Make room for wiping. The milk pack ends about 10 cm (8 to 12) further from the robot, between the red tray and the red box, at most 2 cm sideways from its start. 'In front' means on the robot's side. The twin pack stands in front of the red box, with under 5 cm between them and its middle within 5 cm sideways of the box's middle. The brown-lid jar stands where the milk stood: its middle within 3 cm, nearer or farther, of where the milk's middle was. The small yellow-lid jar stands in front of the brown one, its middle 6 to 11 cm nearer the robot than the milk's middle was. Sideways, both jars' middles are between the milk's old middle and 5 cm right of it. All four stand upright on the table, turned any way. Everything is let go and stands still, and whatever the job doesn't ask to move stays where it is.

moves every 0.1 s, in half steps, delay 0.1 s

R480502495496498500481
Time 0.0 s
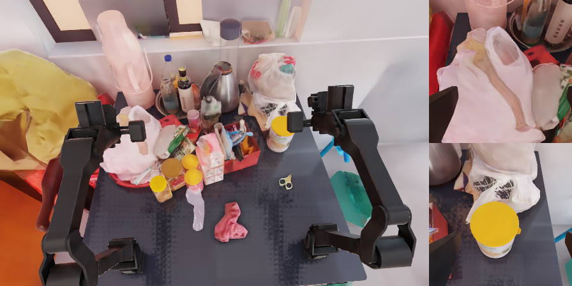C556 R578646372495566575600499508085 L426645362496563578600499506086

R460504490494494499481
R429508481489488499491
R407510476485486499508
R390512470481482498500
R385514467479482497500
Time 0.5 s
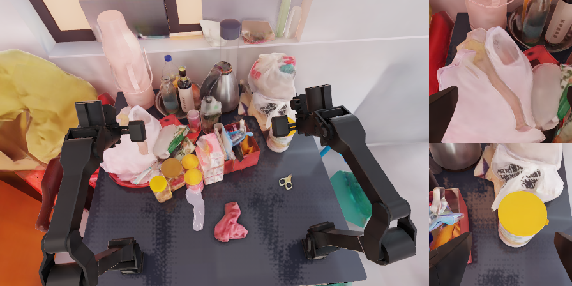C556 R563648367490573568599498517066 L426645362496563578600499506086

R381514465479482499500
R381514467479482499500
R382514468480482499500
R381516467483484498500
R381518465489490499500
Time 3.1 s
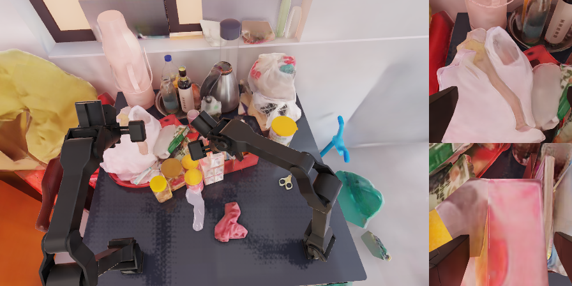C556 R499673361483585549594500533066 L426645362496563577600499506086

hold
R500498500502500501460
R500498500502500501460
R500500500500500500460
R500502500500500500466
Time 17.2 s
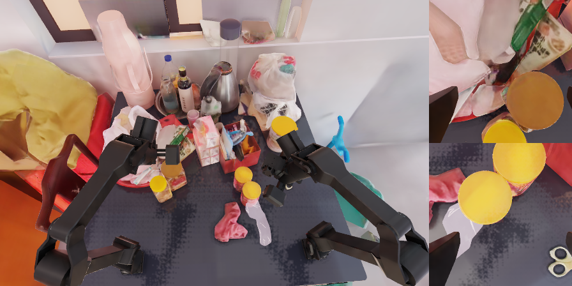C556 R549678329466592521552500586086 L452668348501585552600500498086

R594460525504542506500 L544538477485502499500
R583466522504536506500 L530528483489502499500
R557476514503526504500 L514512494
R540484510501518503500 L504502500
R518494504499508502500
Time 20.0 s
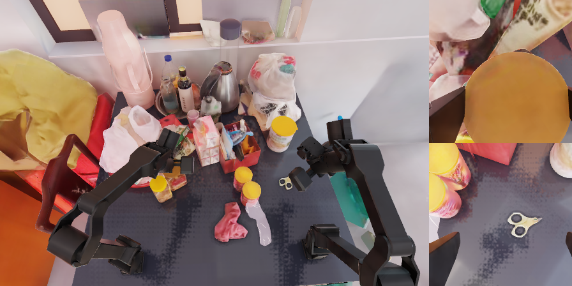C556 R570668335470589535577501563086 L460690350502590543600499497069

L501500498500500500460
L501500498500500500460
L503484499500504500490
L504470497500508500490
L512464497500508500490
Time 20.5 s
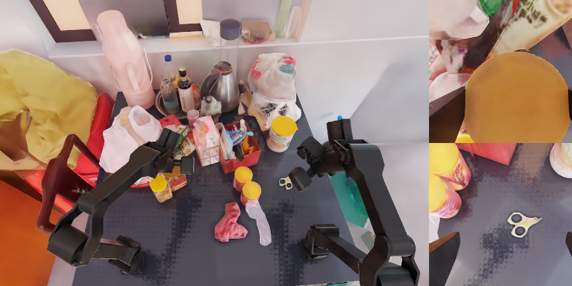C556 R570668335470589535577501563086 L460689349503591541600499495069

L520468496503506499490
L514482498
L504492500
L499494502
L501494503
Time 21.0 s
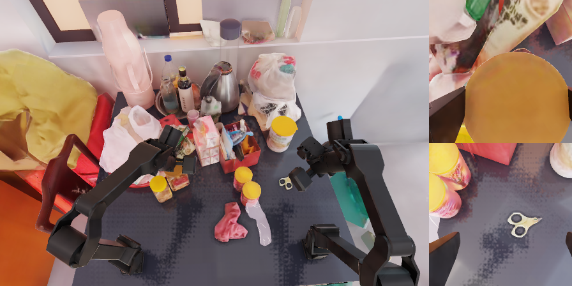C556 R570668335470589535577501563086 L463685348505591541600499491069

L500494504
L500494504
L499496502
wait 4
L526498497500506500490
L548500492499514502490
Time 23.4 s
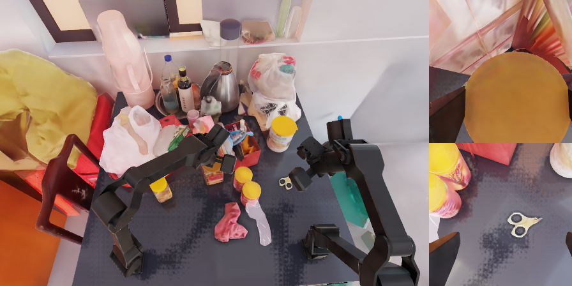C556 R570668335470589535577501563086 L498690355514590540595499469069

L500498500500500500518
L496478489500500500517
L493460479
L466446459497492501500
L442442445497484501500
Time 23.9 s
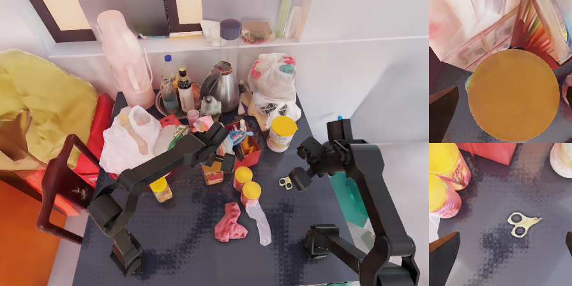C556 R570668335470589535577501563086 L497684352514590541595499469086

L405470439497470501500
L385500440497460501500
L374516439497456501500
L376510440497458501500
L383510444497462501500
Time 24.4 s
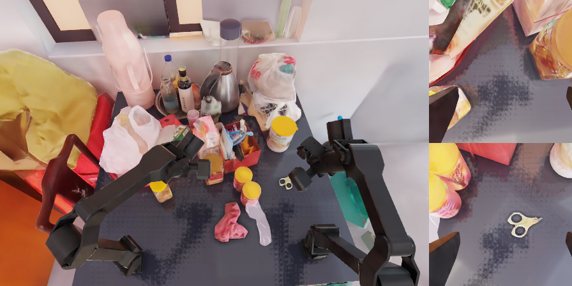C556 R570668335470589535577501563086 L472678338502590543600499499086

L392508448497464501500
L421506462497474501500
L447506472497482501500
L476504486500492500500
L492504494
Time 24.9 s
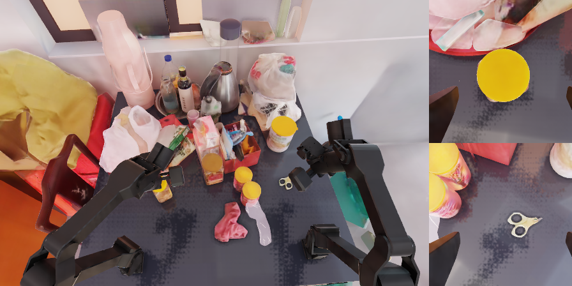C556 R570668335470589535577501563086 L451679329491591541598499522086

hold
hold
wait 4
L494516508500500500492
L492534516500500500492
L490548522
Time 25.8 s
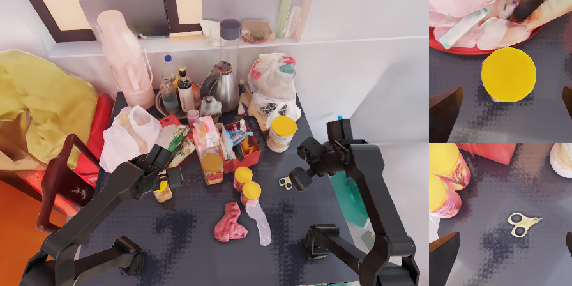C556 R570668335470589535577501563086 L450681329491591541597499523077

L492550525
L494546522
L495538520
L497520510
L500508504
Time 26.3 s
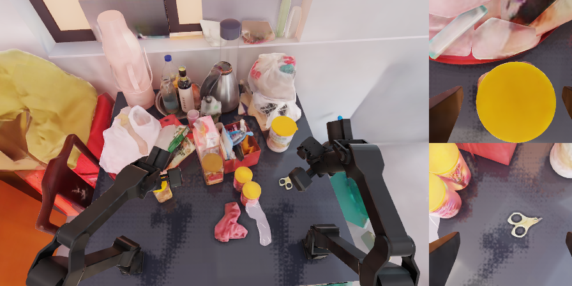C556 R570668335470589535577501563086 L448692334491591541597499523078

L500502500
hold
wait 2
L500500500500500500460
L500500500500500500460
L500500500500500500460
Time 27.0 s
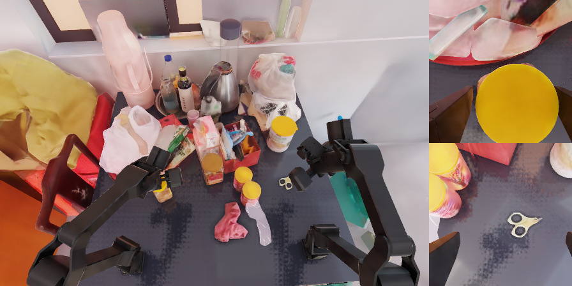C556 R570668335470589535577501563086 L448692334491591541597499523056

L500500500500500500460
L502500501500500500460
L500500500500500500460
L500484500
L503468499
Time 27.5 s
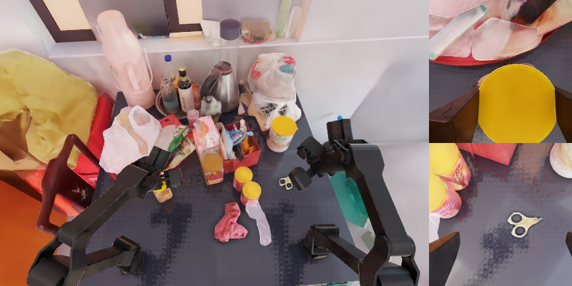C556 R570668335470589535577501563086 L448692334491591541597499523048

L512464499500502500490
L517470497
L512482499
L504492502
hold
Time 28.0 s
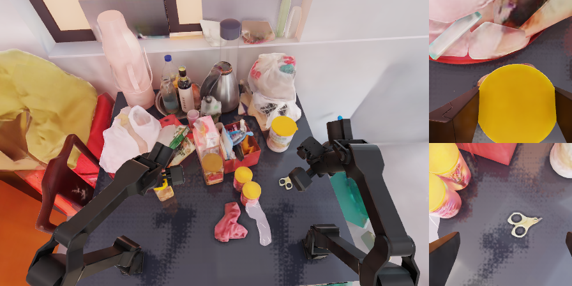C556 R570668335470589535577501563086 L451686333492591540598500522048

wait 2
L526498497503506499490
L550498493503510499490
L588498487500516500490
L612498483498520499490
L628498484501522498490
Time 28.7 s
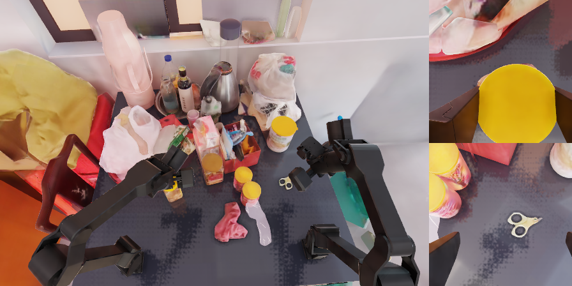C556 R570668335470589535577501563086 L463686332495591541599500513048

L630496487501522498490
L631494501501522498490
L630494511501524498490
L602498523503520499490
L579502529502516501490
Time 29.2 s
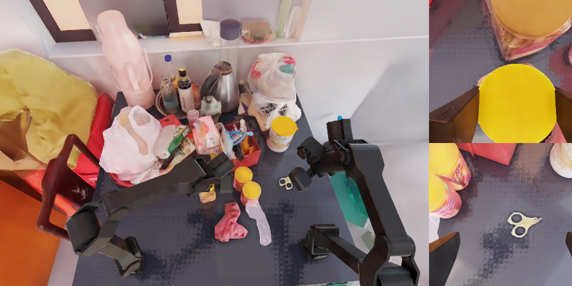C556 R570668335470589535577501563086 L495685331504591542600499494048

L541520522500508500490
L518532509
L504532500
L500522500
L500508500
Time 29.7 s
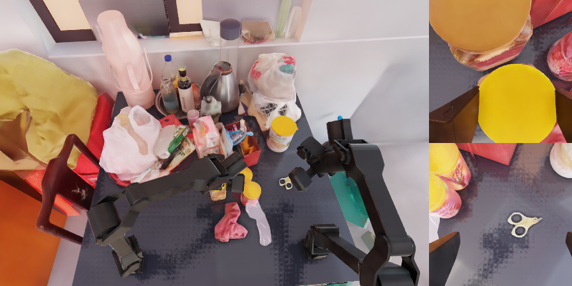C556 R570668335470589535577501563086 L502691335506591542599499488048

hold
hold
hold
hold
L500500500500500500539
L500498500500500500539
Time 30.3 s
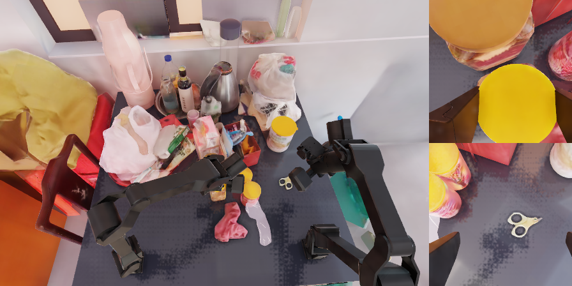C556 R570668335470589535577501563086 L502692335506591542599499488049

L498476490500500500535
L495460478500500500514
L474438467
L449426462
L411438473
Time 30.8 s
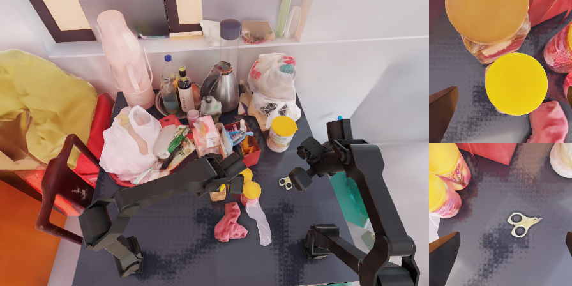C556 R570668335470589535577501563086 L499682330506590542599499488086

L382460483498500504500
L378472490
L388472488
L418480491
L444488493
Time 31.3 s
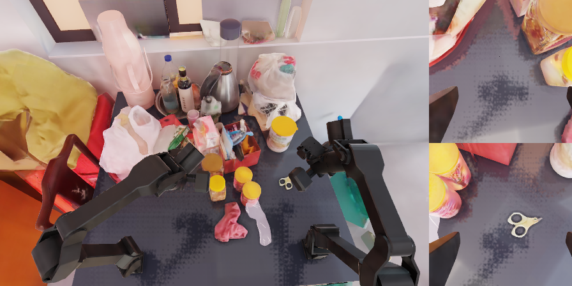C556 R570668335470589535577501563086 L473671327506591542599499489086

L475496497
L492500498
hold
hold
hold
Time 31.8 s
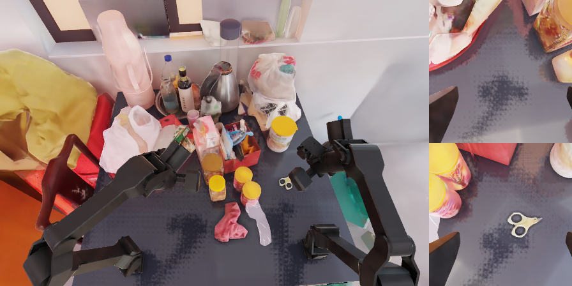C556 R570668335470589535577501563086 L468670326506591542599499489086

hold
hold
hold
hold
hold
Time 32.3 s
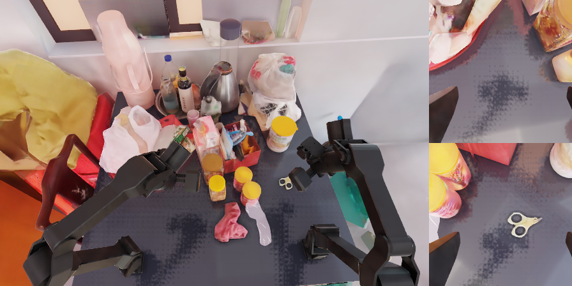C556 R570668335470589535577501563086 L468670326506591542599499489086

hold
hold
hold
hold
hold
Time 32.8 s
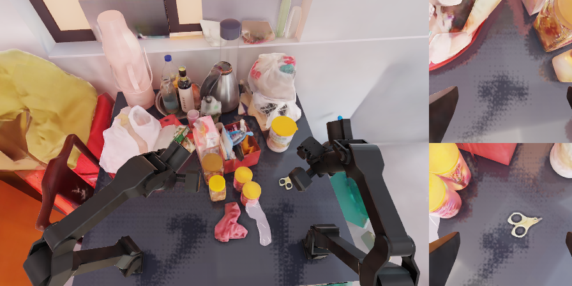C556 R570668335470589535577501563086 L468670326506591542599499489086

done
